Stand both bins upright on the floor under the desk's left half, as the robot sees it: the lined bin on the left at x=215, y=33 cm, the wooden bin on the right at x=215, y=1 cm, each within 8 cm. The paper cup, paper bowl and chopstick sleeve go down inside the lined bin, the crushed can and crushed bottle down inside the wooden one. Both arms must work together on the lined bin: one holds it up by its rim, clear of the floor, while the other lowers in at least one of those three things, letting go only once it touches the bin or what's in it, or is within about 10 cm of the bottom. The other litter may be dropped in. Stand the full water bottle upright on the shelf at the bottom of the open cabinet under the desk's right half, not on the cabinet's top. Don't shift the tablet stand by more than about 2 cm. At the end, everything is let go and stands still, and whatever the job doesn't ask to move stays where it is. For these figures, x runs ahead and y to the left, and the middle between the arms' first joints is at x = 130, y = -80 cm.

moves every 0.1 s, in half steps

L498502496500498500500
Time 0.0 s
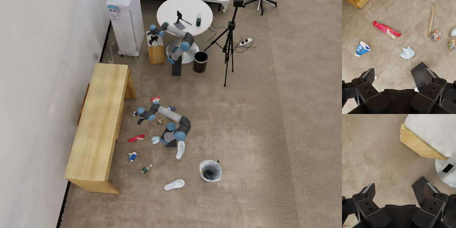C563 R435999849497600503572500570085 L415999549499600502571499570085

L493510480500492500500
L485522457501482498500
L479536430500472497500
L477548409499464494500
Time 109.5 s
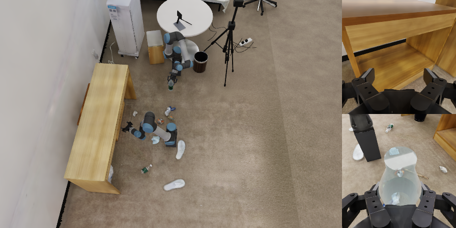C563 R494999698470567432408499540060 L350999559432542560563493577085

L506498549500512500500
L517498605500524500500
L533496661500538503500
L553494708500550503500
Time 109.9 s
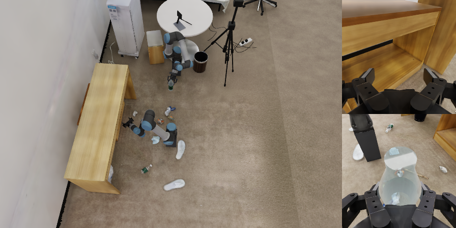C563 R494999698470567432408499540060 L355999579443542571575493565085

L580494742500560503500
L612496766500568503500
L650492776502574504500
L606496677502550504500
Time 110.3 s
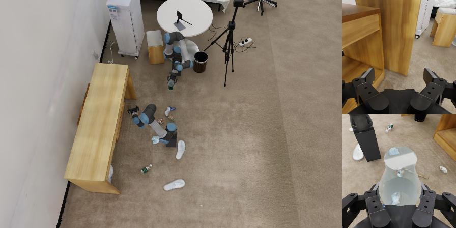C563 R494999698470567432408499540060 L375999625475540588596495529085

L631498673502552501500
L670500684502560501500
L654500662502552501500
L666498642503552502500
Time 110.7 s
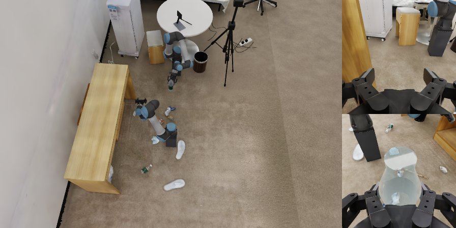C563 R494999698470567432408499540060 L402999654504538592600496497085

L699498641503558502500
L678502623502550501500
L678502599502546501500
L697500587503550500500
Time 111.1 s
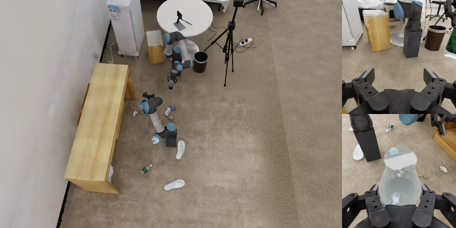C563 R494999698470567432408499540060 L435999675532537587594498466085

L761498597504566501500
L732500566503558500500
L694502543503548500500
L647504526501536498500
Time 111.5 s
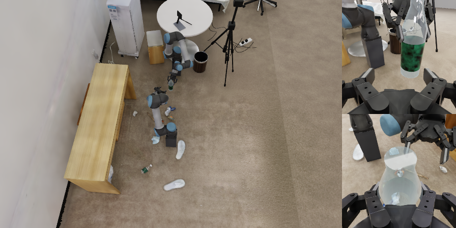C563 R494999698470567432408499540060 L475999687561534572576500436085

L589506513500522500500
L540508507500510500500
L510508503
L502504501
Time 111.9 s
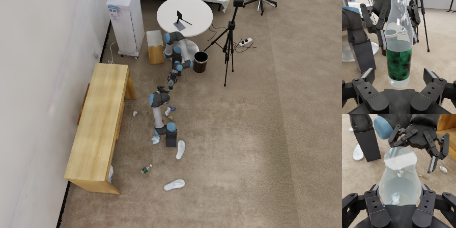C563 R494999698470567432408499540060 L483999688565534568572500430085

L502506501
L502506501
L502506501
L502504501
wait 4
L507506508
L515510516
L521512523
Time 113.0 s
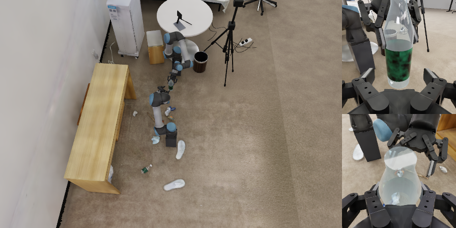C563 R494999698470567432408499540060 L485999690566534567572500430085

L521512523
L519512524
L519512524
L521510523
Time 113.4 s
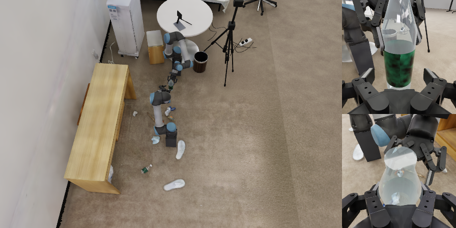C563 R494999698470567432408499540060 L489999694566534567572500430085

L519510521
L512508514
L511508513
L511506513
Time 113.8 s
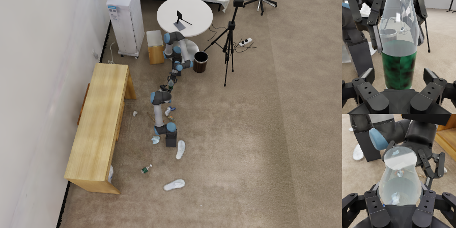C563 R494999698470567432408499540060 L492999697566534567572500430085

L514508515
L512508514
L512508514
L511506513
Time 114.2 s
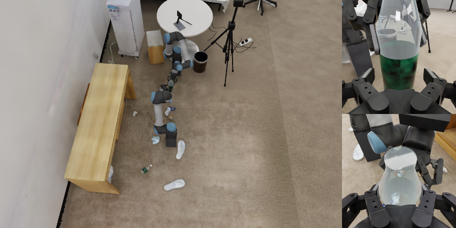C563 R494999698470567432408499540060 L494999699566534567572500430085

L509506512
L507506510499498502500
L507504510
L506504509
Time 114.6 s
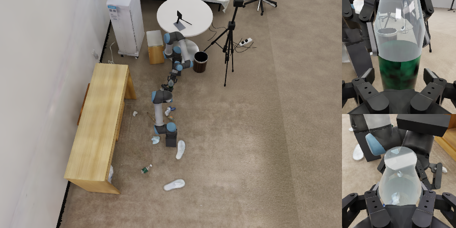C563 R494999698470567432408499540060 L496999701565535567572500431085

L505502506
L505502506
L505502506
L504502505
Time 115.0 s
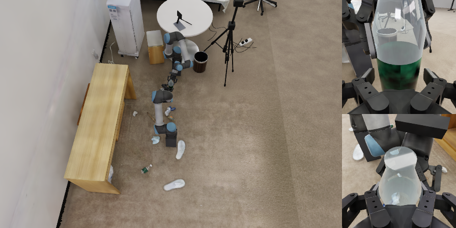C563 R494999698470567432408499540060 L497999702565535567572500431085

L504504505
L502502504
L502502507
L502502504
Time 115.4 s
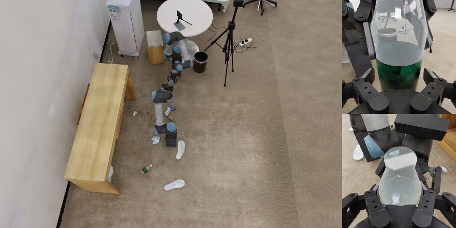C563 R494999698470567432408499540060 L497999703565535567572500431085

L504504505
L502504504
L502504504
L502502504
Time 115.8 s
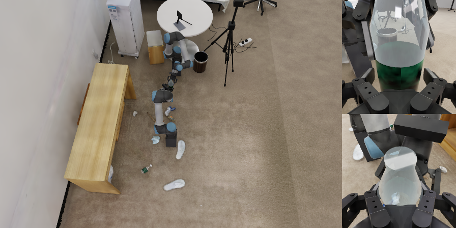C563 R494999698470567432408499540060 L498999703565535567572500431085

L504502505
L504502505
L502504504
hold
